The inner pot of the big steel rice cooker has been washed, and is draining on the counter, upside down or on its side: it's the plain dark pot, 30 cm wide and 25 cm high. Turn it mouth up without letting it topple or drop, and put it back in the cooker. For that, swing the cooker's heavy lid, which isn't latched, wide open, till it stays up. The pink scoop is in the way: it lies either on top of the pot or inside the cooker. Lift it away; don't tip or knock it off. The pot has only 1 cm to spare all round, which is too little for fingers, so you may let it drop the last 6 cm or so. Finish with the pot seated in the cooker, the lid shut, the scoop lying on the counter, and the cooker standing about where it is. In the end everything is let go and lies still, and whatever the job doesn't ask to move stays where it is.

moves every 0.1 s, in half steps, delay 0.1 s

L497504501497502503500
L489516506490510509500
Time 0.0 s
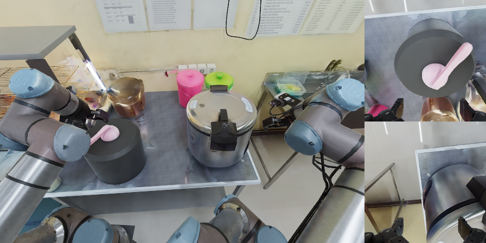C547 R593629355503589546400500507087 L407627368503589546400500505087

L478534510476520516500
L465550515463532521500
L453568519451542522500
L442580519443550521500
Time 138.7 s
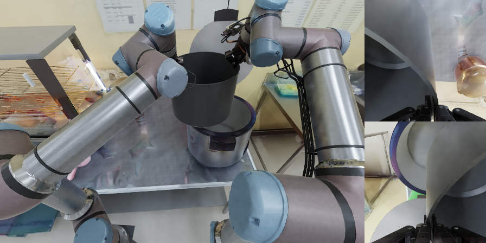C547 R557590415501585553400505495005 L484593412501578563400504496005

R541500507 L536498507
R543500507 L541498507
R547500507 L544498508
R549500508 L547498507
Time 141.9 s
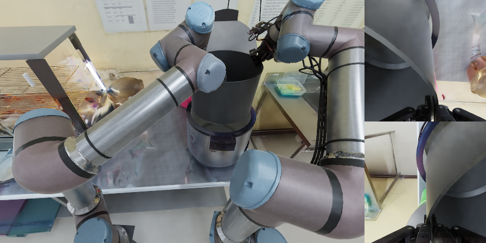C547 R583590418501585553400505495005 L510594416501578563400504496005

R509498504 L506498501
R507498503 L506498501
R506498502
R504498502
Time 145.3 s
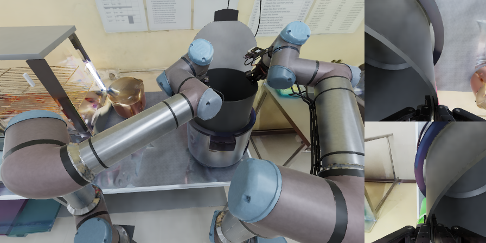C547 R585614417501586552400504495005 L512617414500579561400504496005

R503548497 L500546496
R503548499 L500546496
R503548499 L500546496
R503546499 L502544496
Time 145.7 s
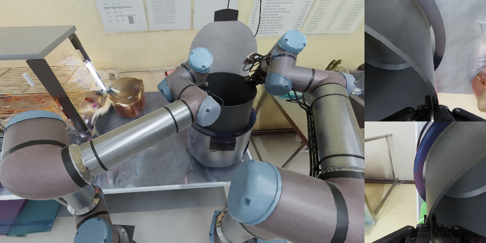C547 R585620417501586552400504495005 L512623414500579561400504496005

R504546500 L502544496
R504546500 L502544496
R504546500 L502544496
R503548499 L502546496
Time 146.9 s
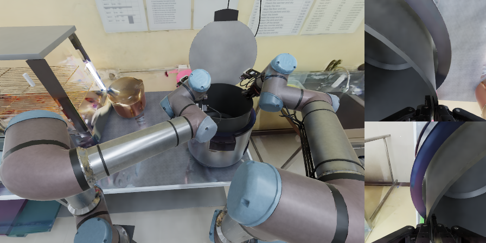C547 R586637416501586552400504495005 L513640413501579561400504496005

R504550500 L502550496
R504550500 L502552496
R504550500 L502552496
R504548500 L501550498
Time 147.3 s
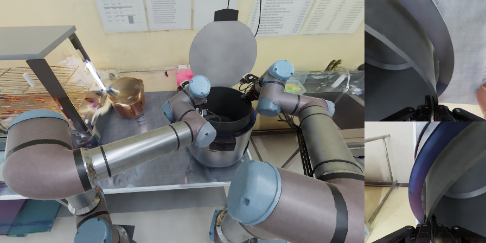C547 R586643415501586552400504495005 L513646412501579561400504496005

R503536499500500500525 L501538498500500500525
R503524499500500500525 L498526499500500500525
R502514501500500500525 L498514499500500500525
R502506501500500500525 L498508499500500500525
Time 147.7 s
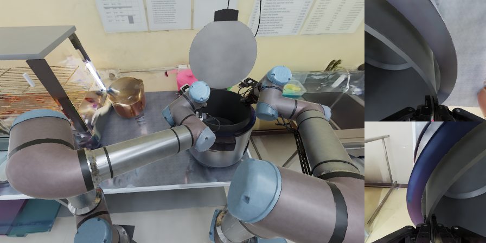C547 R586648415501586552400504495009 L513651412501579561400504496011

R499506502500500500516 L501504498500500500513
R499504502
hold
hold
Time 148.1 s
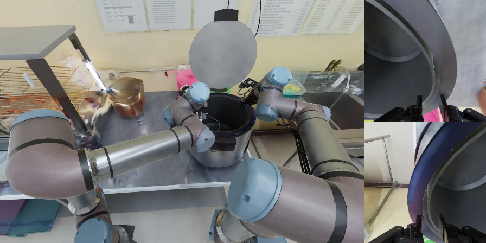C547 R587649415501586552400504495029 L513651412501579561400504496030

hold
hold
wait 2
R497490497500500500540 L496488505502500501540
R495480496498500499540 L492478508503502499540
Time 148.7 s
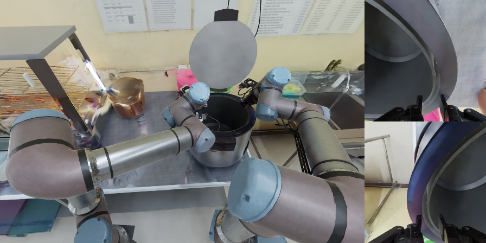C547 R587649415501586552400504495029 L513652412501579561400504496030

R493472495498500499540 L488468512503504499540
R492462494498500499540 L485458515503504497540
R492460494500500500528 L482452516504506495526
R492458494500502500512 L482450516504506495512
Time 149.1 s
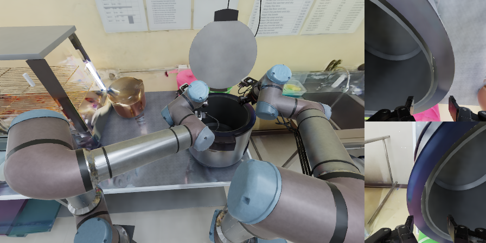C547 R586646415501586551400504495063 L512649413501578562400504497064

R492462494 L486456513504504495500
R490462493 L487456516504506495500
R489462491 L487456520507508494500
R485460489498500499500 L488456523508510492500
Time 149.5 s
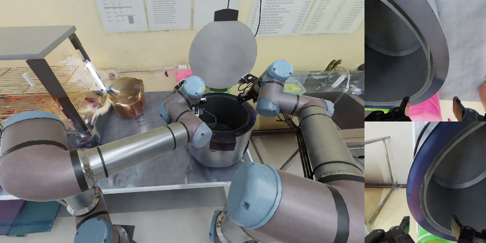C547 R585642414502586551400504496069 L511644415504577563400506499070

R485458489 L488454528509512493500
R484456487497502501500 L488454528510512491500
R486458487 L489458526509512493500
R482460486 L490460528510514491500
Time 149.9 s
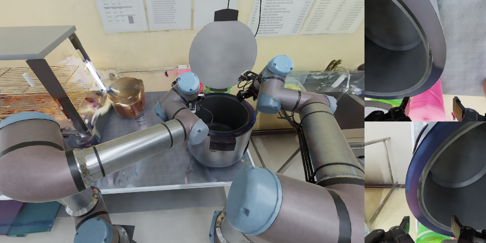C547 R583638413502586550400504496069 L510639418509575566400509504070

R481460483 L491462531510514491500
R479460482498502499500 L492462534511516490500
R477460482 L491462535511516490500
R477458482 L491460535511516490500
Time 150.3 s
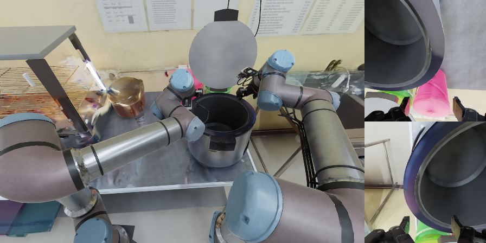C547 R581633411502587550400504497069 L509635421516572568401512511070

R479462482498502499500 L493464532510516491500
R479462482 L493466532510516491500
R478464480497504501500 L495466533513516490500
R476462479 L494466534513516490500
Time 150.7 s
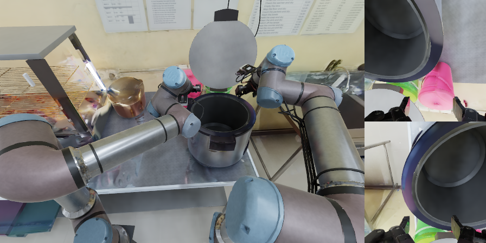C547 R578629409502587549400504497069 L508631425523568570403515518070

R476462479496504500500 L495466537513516490500
R475460476 L493466536513518490500
R478464480 L495470533510516491500
R476464479 L494468534511516490500
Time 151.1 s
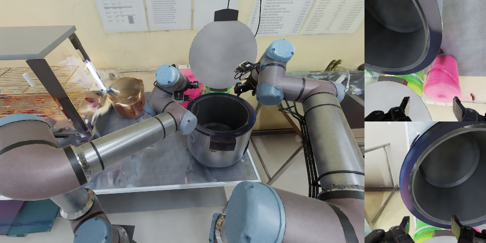C547 R575625407503588548400504499069 L508627429531563571405518525070

R476464479498502499500 L496466535511516490500
R476464479 L496466535513516490500
R475462476498504499500 L495464537514518488500
R475462476 L495464537514518488500
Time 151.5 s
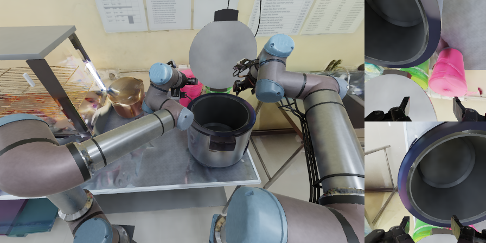C547 R573621405503588547400504499069 L507624433537559571407521531070

R476466479 L495466533513516490500
R476464479498502499500 L494466534513516490500
R476464479497502501500 L494466534513516490500
R475464476496502500500 L494464534513516490500
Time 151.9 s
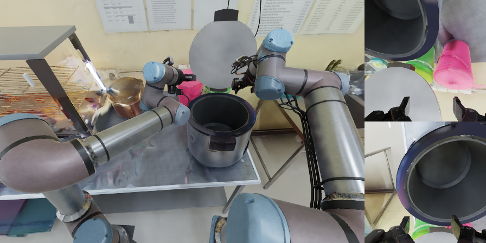C547 R570617402504589546400504501069 L507619437546553572411523540070

R475462476 L495464537513518490500
R474462476496504498500 L495464537513518490500
R476464479 L495466533511516490500
R476464479 L495466533511516490500
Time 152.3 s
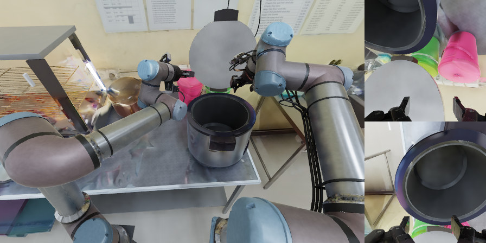C547 R567613400504589545400504501069 L507616441552548571415524546070

R476464479498502499500 L494466534511516490500
R477464477 L494466534513516490500
R475462476497502501500 L493464536513516490500
R475462476 L493464536513518490500
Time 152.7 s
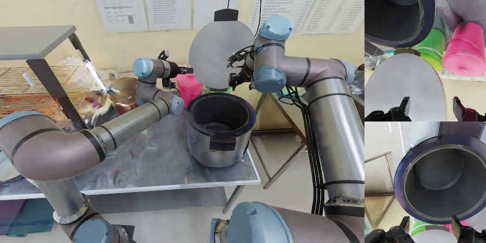C547 R564609397505590544400505503069 L506612445559542569419525553070

R476466479497504501500 L495466533511516490500
R476466479 L495466533511516490500
R477464477 L494466534513516490500
R475464476498504499500 L494466534513516490500
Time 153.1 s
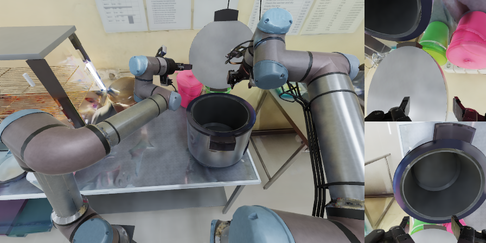C547 R561605394506590542400504504069 L506608449566536566425526561070

R475462476 L493464536513516490500
R474462476496502498500 L493464536513518490500
R476466479 L493468532513516490500
R476466479496502500500 L494468534513516490500
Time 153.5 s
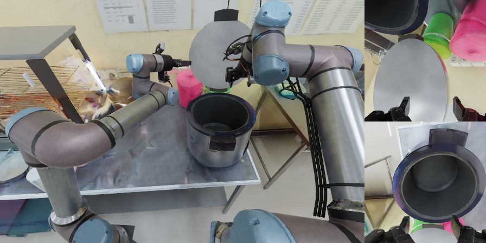C547 R558601392506591542400505505069 L505604453572530563430526567070

R476466479 L494468534511516490500
R476464479 L493468536511516490500
R475464476497504501500 L495466537511516490500
R475464476 L494466539513516490500
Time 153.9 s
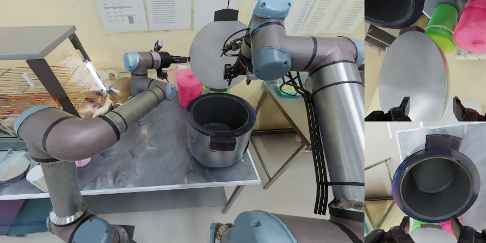C547 R555597389507591540400505506069 L505600457577524559436525573070

R476468479 L494470534512514492500
R478468480498502499500 L495472537509512493500
R478468480496502498500 L496476540509512493500
R476466479 L497478542509510493500
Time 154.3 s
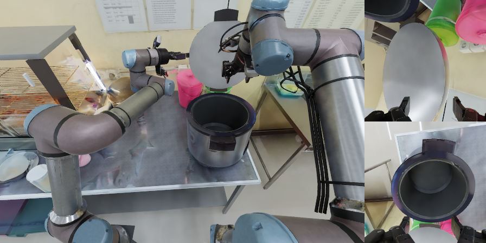C547 R552593387507592539400505507069 L504597462581518556442524577070

R476466479496504498500 L496478544509510493500
R476466479 L496480544507510494500
R478468480 L497482542507510494500
R481474483 L498484536506508496500
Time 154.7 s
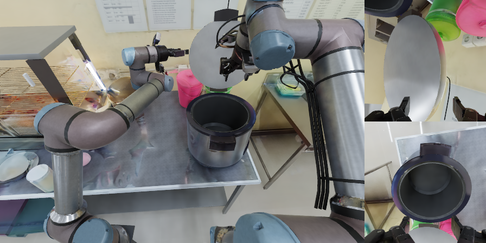C547 R550589385508592538400505508069 L504594466584514553445523580070

R485476485 L498490534503506497500
R486480487497502501500 L499492532503504497500
R488480488 L500496530
R488482488 L498496530
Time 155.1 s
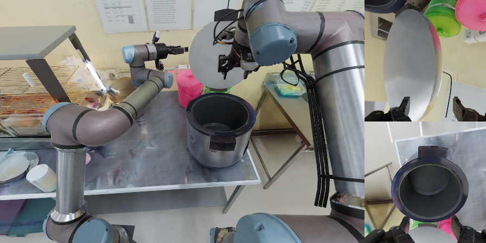C547 R548586383508592538401505509069 L504593471586512550448522583070

R490484489 L499498528
R490484489 L500498526501502498500
R491486492 L499498523
R491486492 L499498523
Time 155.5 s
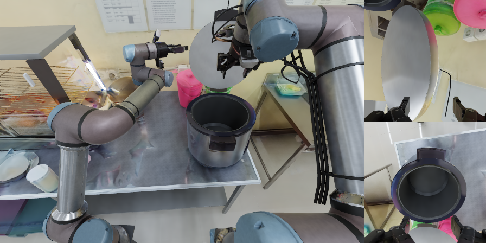C547 R546584381508593537401505509069 L505592474586511550449522583070

R492488492 L498498521
R494490493 L498498519
R494490493 L499498517
R495492496498502499500 L498498514502502501500
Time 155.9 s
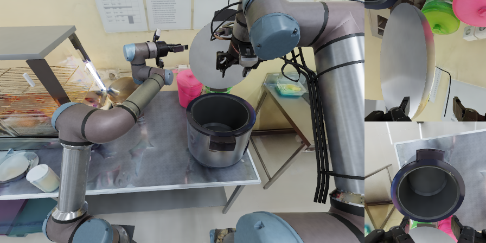C547 R545583380508593537401505509069 L505592477586510549450522583070

R495492496 L498498514
R495492496 L499500513
R495494496 L499500513
R495494496 L498500510
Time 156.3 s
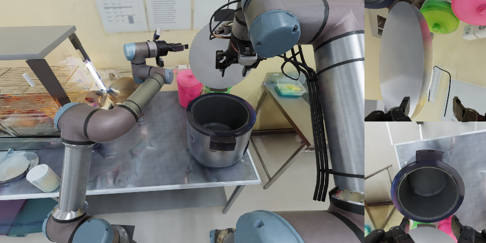C547 R544582380509593536401505510069 L505592478587510549450522584070

R497494497 L498500510
R497494497 L498498510
R497494497 L498498510
R497494497 L498498510
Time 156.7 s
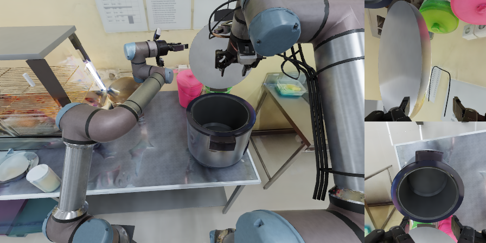C547 R544581380509593536401505510069 L505592479587510549450522584070

R497494497 L498500510
R497494497 L498500510
R498494495 L498500510
R498494495 L498500510
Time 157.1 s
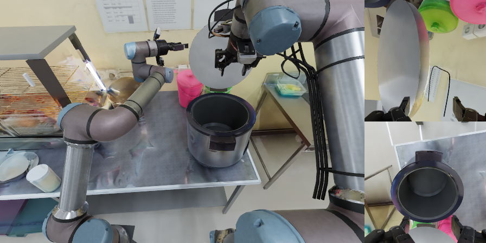C547 R544580379509593536401505510069 L505592480587510549450522584070

R497496497 L497500507
R499496497 L498500506
L497500503
hold
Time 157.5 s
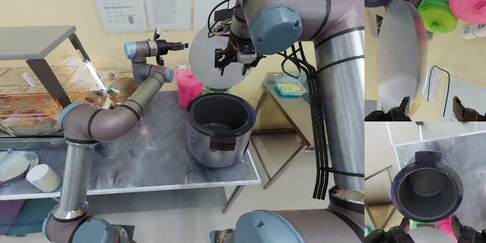C547 R543580379509593536401505510069 L505592481587510549450522584070

hold
L509498499501500498490
L522498499501500498490
L535498495501500498490
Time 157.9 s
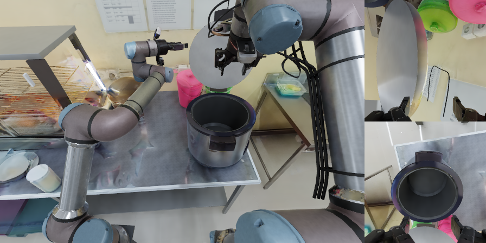C547 R543580379509593536401505510069 L505592481587510549450522584070

L546496494
L544496495
L546496494
L546496494
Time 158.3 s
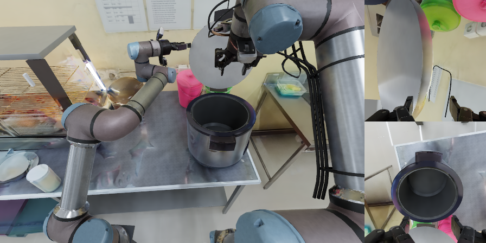C547 R543580379509593536401505510069 L509592481587509549450522584060

L548498495
L549498493
L544498493
L535498495502502501486
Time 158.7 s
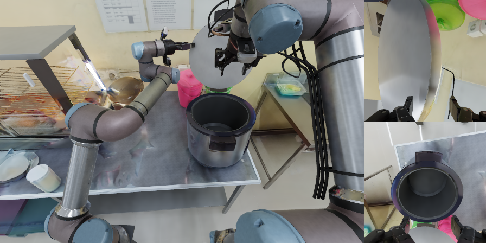C547 R543580379509593536401505510069 L515591480587509549450521584060

L523500497502502501486
L514500497502500501486
L507500499
L505500498
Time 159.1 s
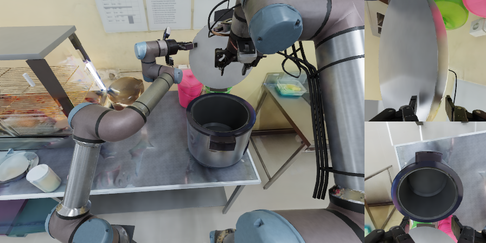C547 R543580379509593536401505510069 L518591480587509548451521585047

hold
hold
hold
L499496497
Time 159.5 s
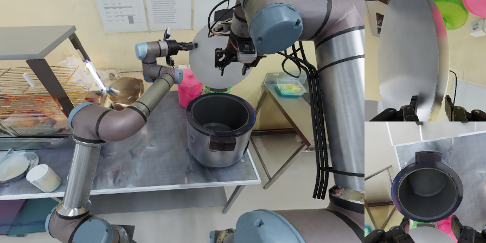C547 R543580379509593536401505510069 L518592480587509549450521584046

L499494497
L498496499
hold
L498498488504504500500
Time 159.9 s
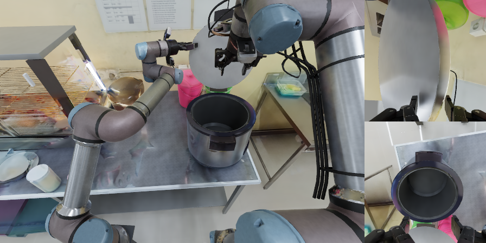C547 R543580379509593536401505510069 L518591480587509549450521584046

L497496477509506499500
L495494465515508500500
L494494458518510499500
L494492454520512500500
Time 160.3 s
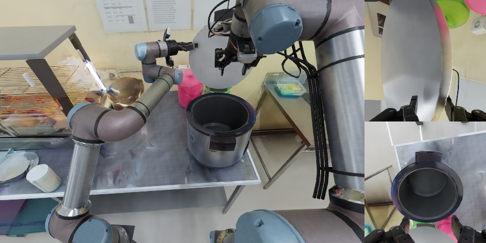C547 R543580379509593536401505510069 L518591478588508548452519586046

L495494456520510500500
L495494456520510500500
L496496455520510500500
L496496453522510501500
